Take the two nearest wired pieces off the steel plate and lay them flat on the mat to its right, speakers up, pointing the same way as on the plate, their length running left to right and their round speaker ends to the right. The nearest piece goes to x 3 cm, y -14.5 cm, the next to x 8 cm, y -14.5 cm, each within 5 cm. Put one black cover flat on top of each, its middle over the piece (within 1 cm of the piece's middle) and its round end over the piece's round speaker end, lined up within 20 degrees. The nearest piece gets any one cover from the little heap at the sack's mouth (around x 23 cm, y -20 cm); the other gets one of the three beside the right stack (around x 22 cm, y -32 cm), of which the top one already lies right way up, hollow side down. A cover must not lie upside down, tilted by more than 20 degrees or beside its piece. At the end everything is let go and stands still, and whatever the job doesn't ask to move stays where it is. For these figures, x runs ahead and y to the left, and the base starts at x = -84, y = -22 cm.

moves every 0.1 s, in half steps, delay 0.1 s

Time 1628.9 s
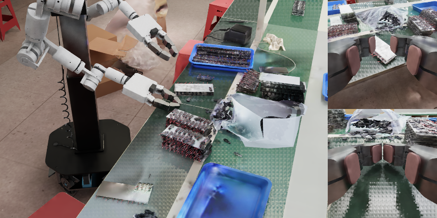C534 R516776666588528463460503408013e349703693 L508739730566546441432504426046e379726843 E500528

hold
hold
hold
hold
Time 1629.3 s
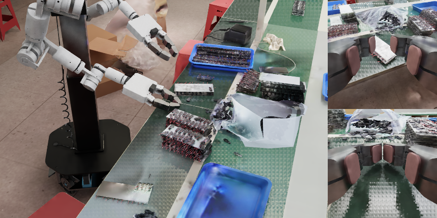C534 R516776666588528463460503408013e349703693 L508739730566546441432504426046e379726843 E500528

hold
hold
hold
hold
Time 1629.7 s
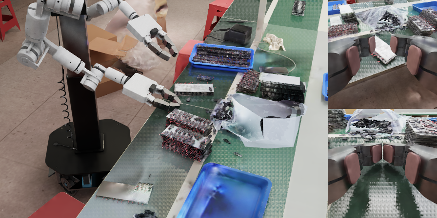C534 R516776666588528463460503408013e349703693 L508739730566546441432504426046e379726843 E500528

hold
hold
hold
hold
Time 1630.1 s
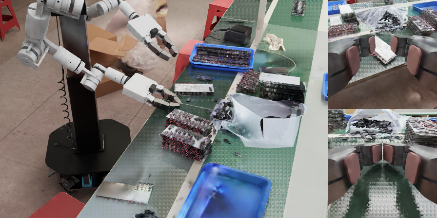C534 R516776666588528463460503408013e349703693 L508739730566546441432504426047e379726843 E500528

hold
hold
hold
hold
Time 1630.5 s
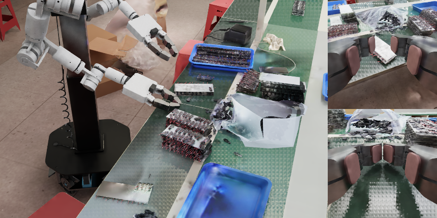C534 R516776666588528463460503408013e349703693 L508739730566546441432504426047e379726843 E500528

hold
hold
hold
hold
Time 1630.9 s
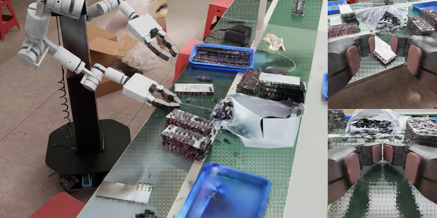C534 R516776666588528463460503408013e349703693 L508739730566546441432504427047e379726843 E500528

hold
hold
hold
hold
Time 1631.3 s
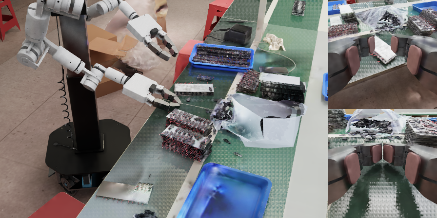C534 R516776666588528463460503408013e349703693 L508739730566546441432504426048e379726843 E500528

hold
hold
hold
hold
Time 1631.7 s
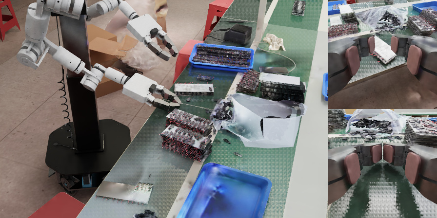C534 R516776666588528463460503408013e349703693 L508739730566546441432504426048e379726843 E500528

hold
hold
hold
hold
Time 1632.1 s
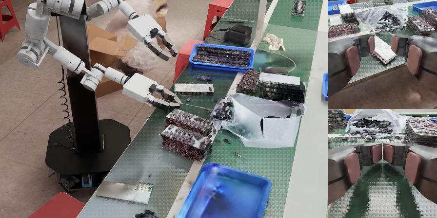C534 R516776666588528463460503408013e349703693 L508739730566546441432504427048e379726843 E500528

hold
hold
hold
hold
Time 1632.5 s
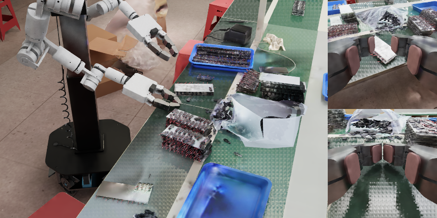C534 R516776666588528463460503408013e349703693 L508739730566546441432504426047e379726843 E500528

hold
hold
hold
hold
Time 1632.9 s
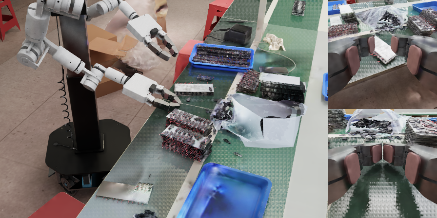C534 R516776666588528463460503408013e349703693 L508739730566546441432504427047e379726843 E500528

hold
hold
hold
hold
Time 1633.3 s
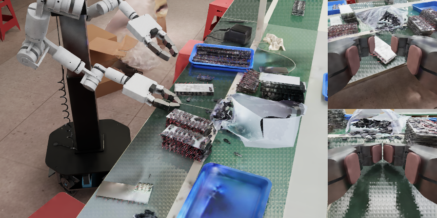C534 R516776666588528463460503408013e349703693 L508739730566546441432504427047e379726843 E500528

hold
hold
hold
hold
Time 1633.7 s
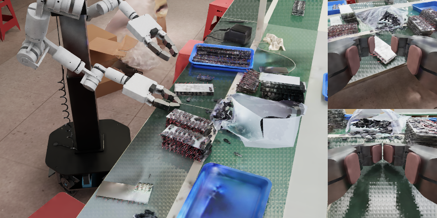C534 R516776666588528463460503408013e349703693 L508739730566546441432504427047e379726843 E500528

hold
hold
hold
hold
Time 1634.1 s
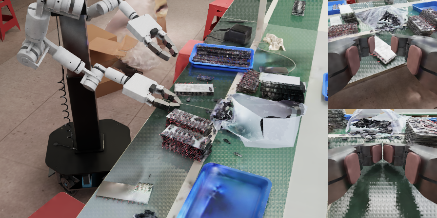C534 R516776666588528463460503408013e349703693 L508739730566546441432504427046e379726843 E500528

hold
hold
hold
hold
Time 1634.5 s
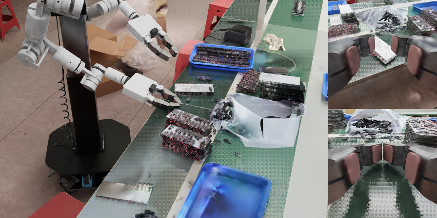C534 R516776666588528463460503408013e349703693 L508739730566546441432504426046e379726843 E500528

hold
hold
hold
hold
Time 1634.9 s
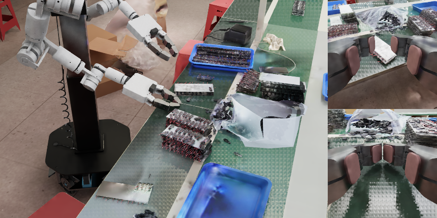C534 R516776666588528463460503408013e349703693 L508739730566546441432504427046e379726843 E500528

R501504504
R503506506
R506510501
R507510495e509520475
